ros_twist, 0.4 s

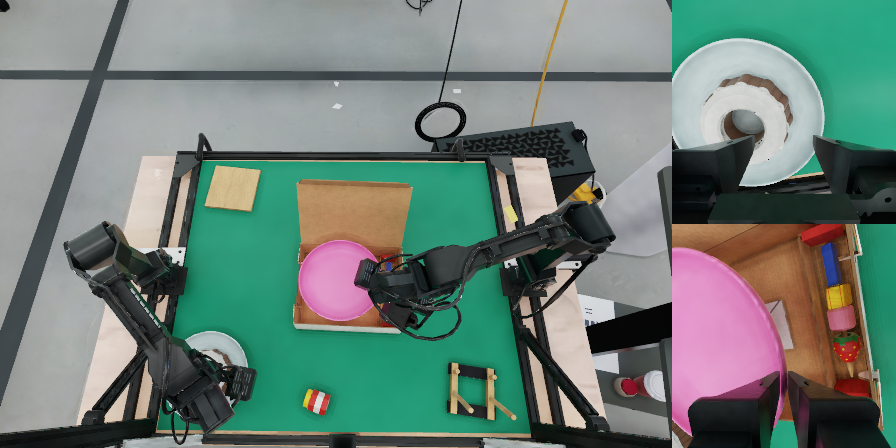R -56 -85 116, 12 39 -91, -27 -87 -41, 5. L -246 274 80, 0 0 -100, -18 -98 0, 59. Camera -284 9 1012, 40 1 -91, 1 -100 -1

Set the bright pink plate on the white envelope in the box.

right_twist: {linear: {x: 0.004, y: 0.001, z: -0.022}, angular: {x: -0.06, y: 0.00, z: -0.02}}
right_gripper: {position: 0.000}
left_twist: {linear: {x: 0.000, y: 0.000, z: 0.000}, angular: {x: 0.00, y: 0.00, z: 0.00}}
left_gripper: {position: 0.057}
